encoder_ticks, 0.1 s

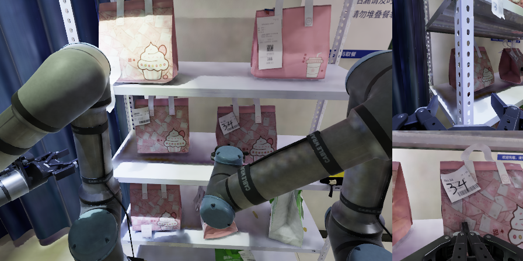R joints -6 -98 -124 -138 -6 179, 439 6 482, 100 -1 0, -1 -100 0, 0. L joints 24 -86 -130 -144 49 179, 250 534 517, 91 -42 0, -42 -91 0, 88. Camera -349 10 966, 87 14 -47, 16 -99 0
1978,934,643,481,1980,4079,0,2320,1074,572,405,2601,4089,88

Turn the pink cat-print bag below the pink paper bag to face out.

1972,927,651,483,1975,4078,0,2320,1074,572,405,2601,4089,88
